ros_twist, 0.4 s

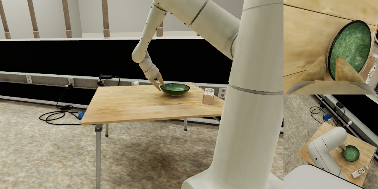R 589 66 46, -2 -56 -83, -5 -83 56, 29. Camera -353 469 332, 91 -26 -31, -27 -96 0

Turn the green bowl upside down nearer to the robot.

twist: {linear: {x: -0.001, y: -0.010, z: -0.012}, angular: {x: 0.00, y: 0.00, z: 0.00}}
gripper: {position: 0.030}
